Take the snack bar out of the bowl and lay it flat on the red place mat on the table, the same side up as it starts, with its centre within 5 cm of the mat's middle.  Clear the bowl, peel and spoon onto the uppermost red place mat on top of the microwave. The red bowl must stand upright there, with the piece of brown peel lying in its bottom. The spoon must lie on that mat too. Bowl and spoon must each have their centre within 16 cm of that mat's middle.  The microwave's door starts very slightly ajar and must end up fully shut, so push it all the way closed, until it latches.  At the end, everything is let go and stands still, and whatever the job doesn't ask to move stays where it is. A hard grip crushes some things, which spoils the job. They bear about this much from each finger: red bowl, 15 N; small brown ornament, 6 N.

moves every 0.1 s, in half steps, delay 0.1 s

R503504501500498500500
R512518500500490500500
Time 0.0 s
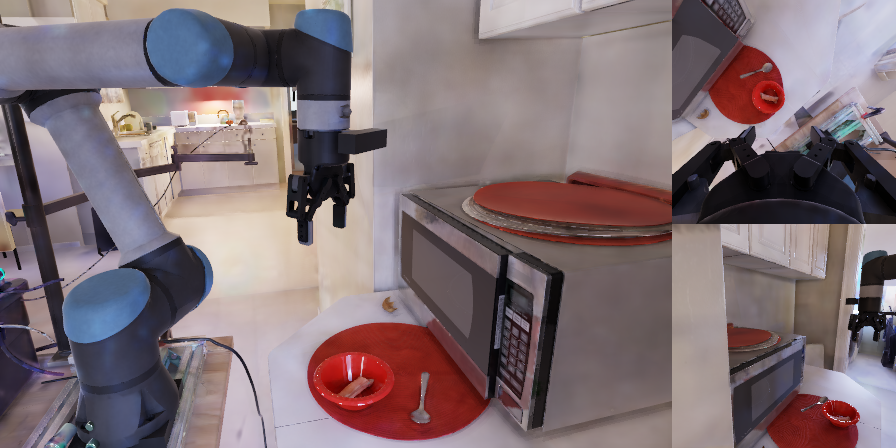C517 R492555398497600501446499416085

R526540502500478500500
R539568504500464500500
R552596508502448499500
R560624513502434499500
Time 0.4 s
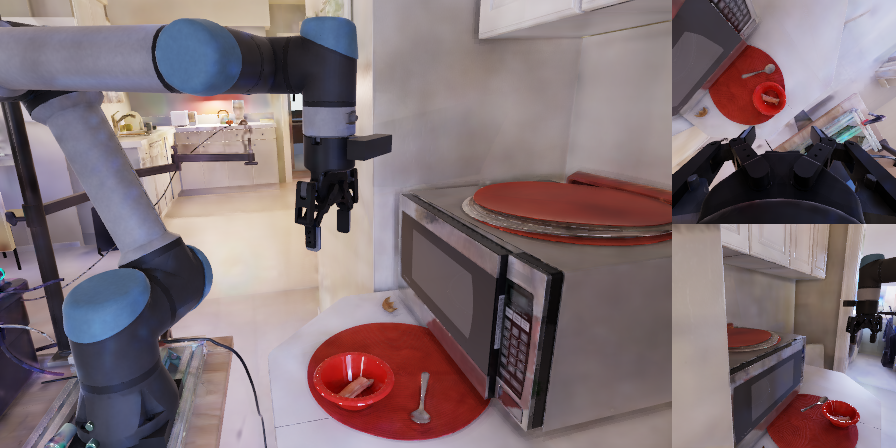C517 R496560398497600501455500411085

R563646518502422499500
R559666524502412499500
R551680531501406497500
R541688537501400497500
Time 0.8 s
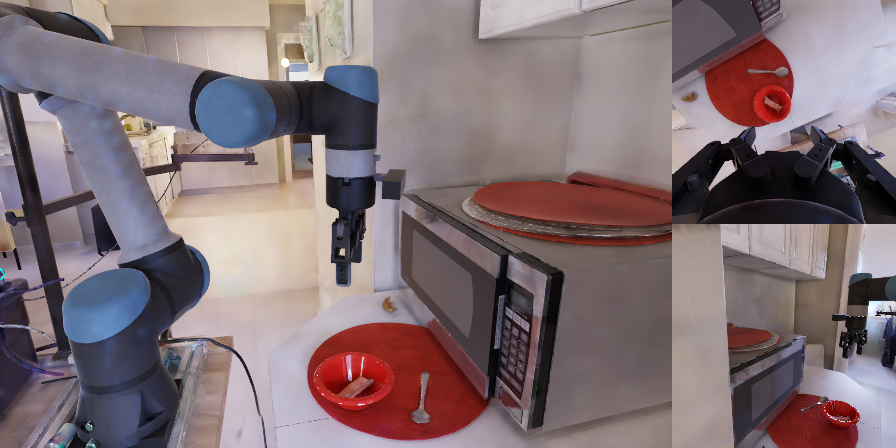C517 R504577400498600501486501401085

R525690541501398497500
R511688544499400498500
R497678545500402500500
R486664544500408500500
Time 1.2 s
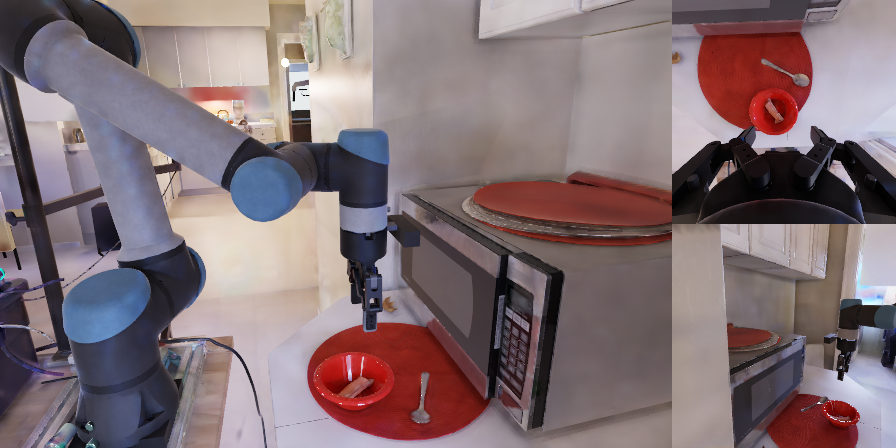C517 R508599404500600500527500404085

R476646543500416500500
R470626537500426500500
R470602533500440500500
R474574523500456500500
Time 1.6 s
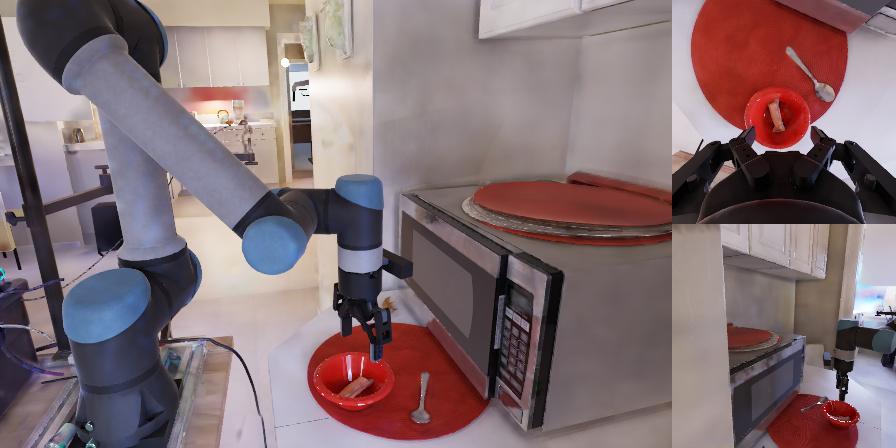C517 R506616409500600500558500418085

R479548516500472500500
R484530509500484500500
R489518506499492503500
R490510503
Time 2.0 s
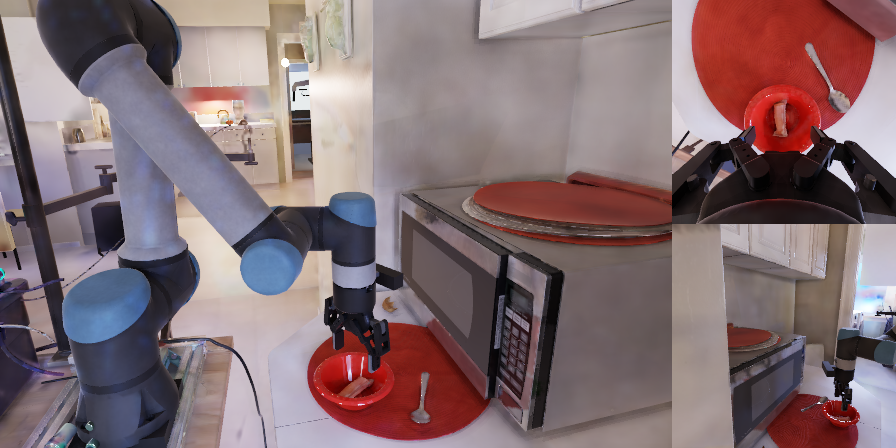C517 R504621411501600500567500425085

R492508502
R492506502
R494504501
R496502500
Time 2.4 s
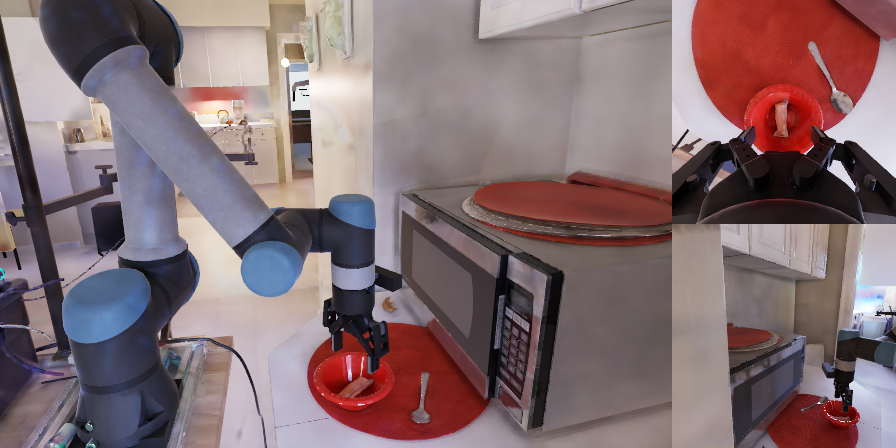C517 R504622411500600500567500426085

R496502500
hold
hold
hold
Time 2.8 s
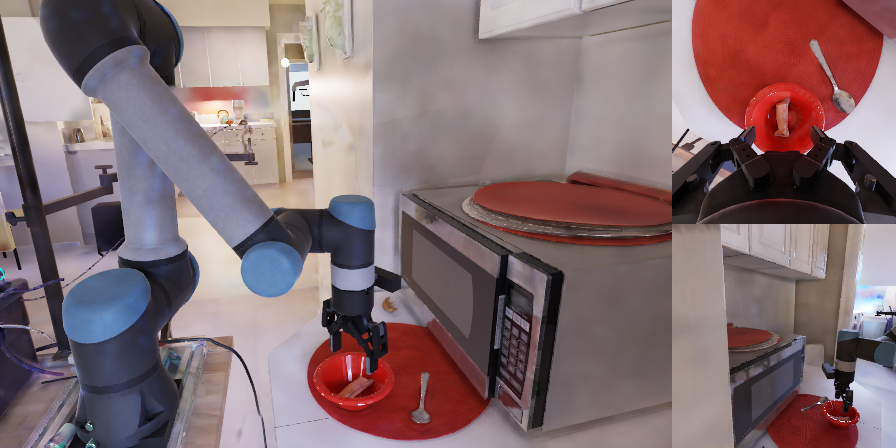C517 R503622411499600500567500426085

hold
hold
R502510499501500497460
R500522500501500497460
R500534500501500497460
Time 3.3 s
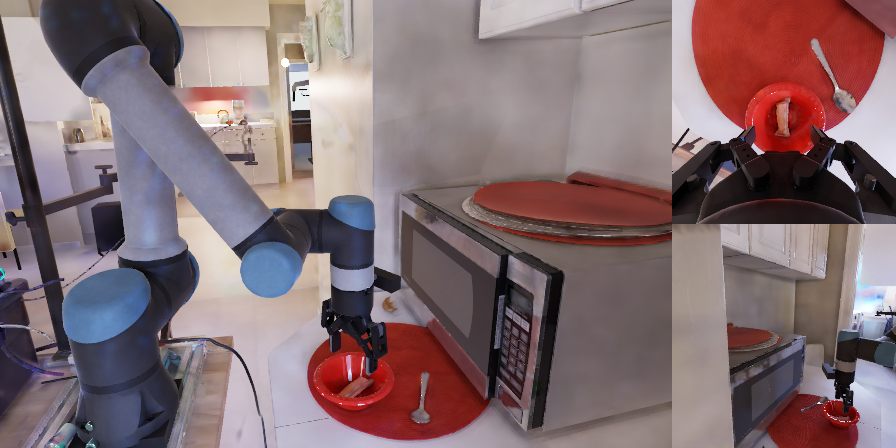C517 R503623411500600500567500426085

R500534500
R500538500500500500472
R502540499500500500485
R502544499
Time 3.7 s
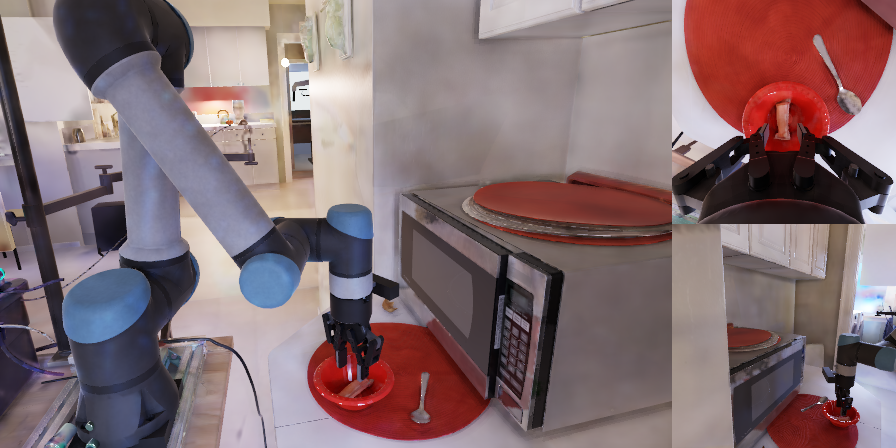C517 R503627411500600500567500426045

R502538499
R502536499
R502534499
R502530499
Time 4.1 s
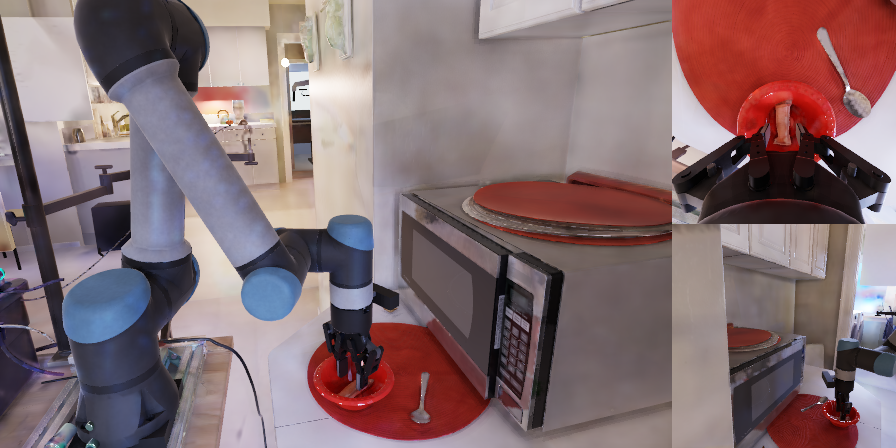C517 R503632411500600500567500426042

R502528499
R502524499
R502522499
R502516499
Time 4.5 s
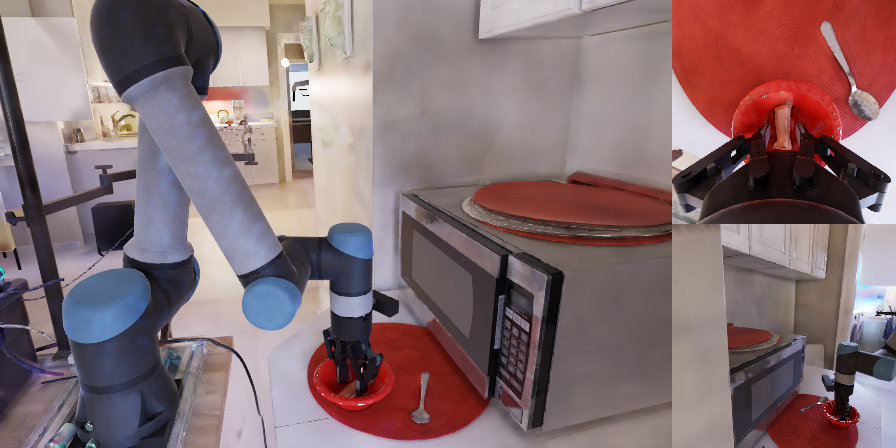C517 R503635411500600500567500426042

R502510499
R503506501500500500460
R503502501500500500460
R504500500500500500460
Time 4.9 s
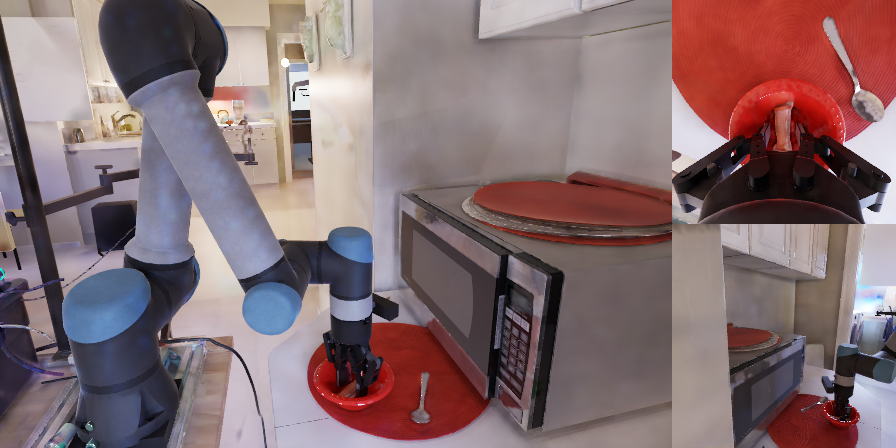C517 R503636411499600500567500426041

R504500500
R504498500500500500473
R502498499500500500480
R502498499500500500480
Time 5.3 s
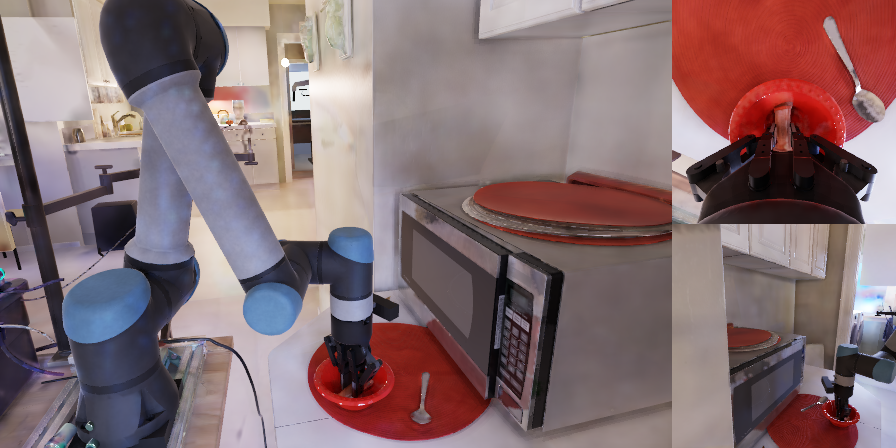C517 R503636411499600500568500426020

R502498499500500500480
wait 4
R502486499
R502474499
R502464499
R502462499
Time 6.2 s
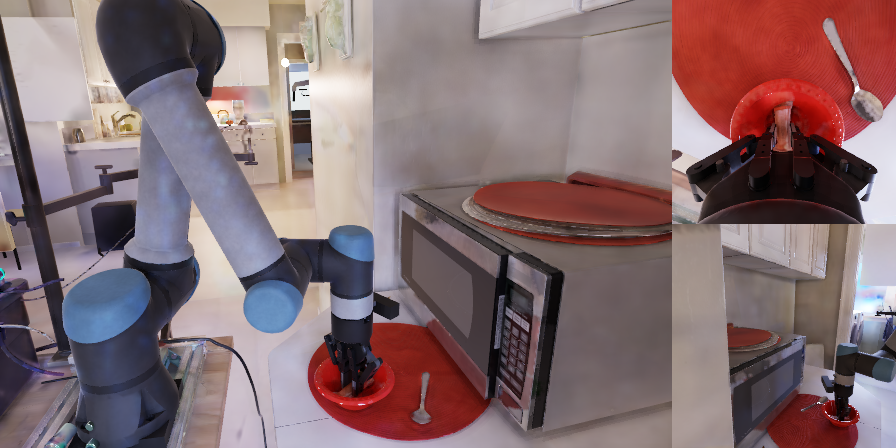C517 R503634411499600500568501426020

R502458499
R500456500
R500452500
R500456500
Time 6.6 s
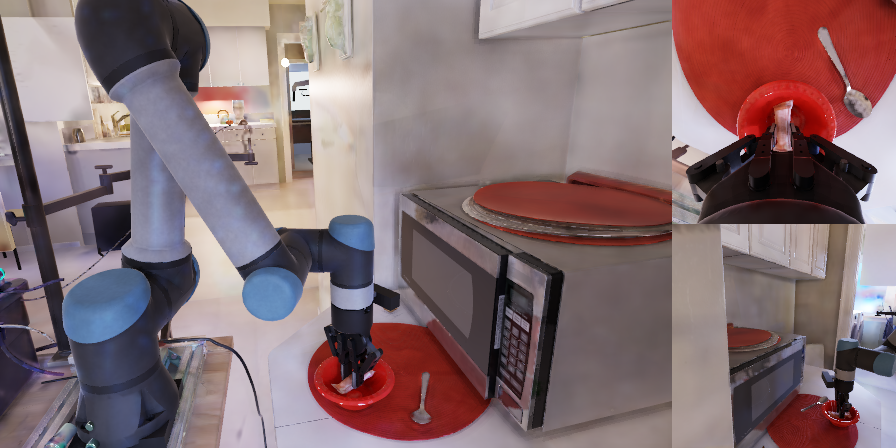C517 R503629411499600500568501426020

R500456500
R502454499
R502452499
R502456499
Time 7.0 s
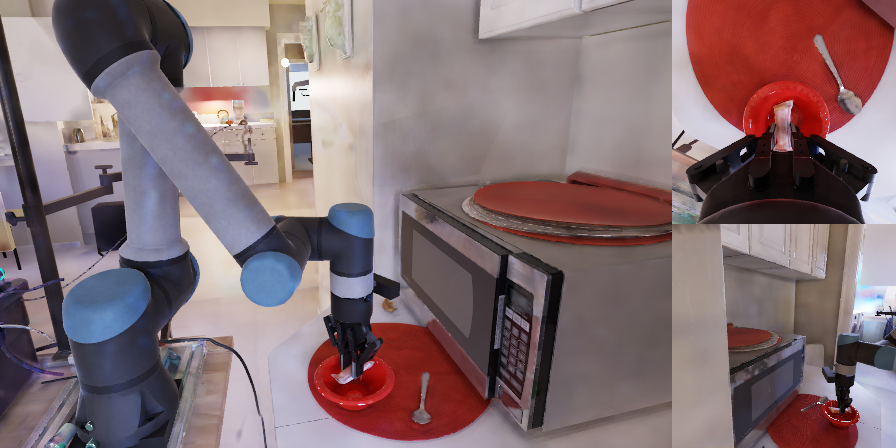C517 R503624411499600500568501426020

R502468499
R500480500
R500488500
R500494500
